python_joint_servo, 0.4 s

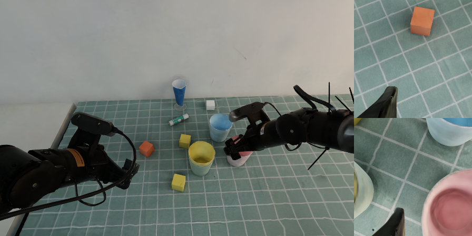R joints 24 95 -53 3 24 -4, 346 -140 97, 40 19 -90, 41 -91 -1, 99. L joints -25 58 -40 4 40 -6, 246 191 193, 52 -23 -82, -40 -92 0, 100. Camera 27 36 584, 66 3 -75, -1 -100 -4
right.servo_j([0.416, 1.650, -0.919, 0.046, 0.421, -0.063])
right.gripper.move(0.099)
left.servo_j([-0.439, 1.018, -0.706, 0.077, 0.691, -0.099])
left.gripper.move(0.100)

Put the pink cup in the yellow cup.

right.servo_j([0.428, 1.682, -0.923, 0.023, 0.405, -0.035])
right.gripper.move(0.087)
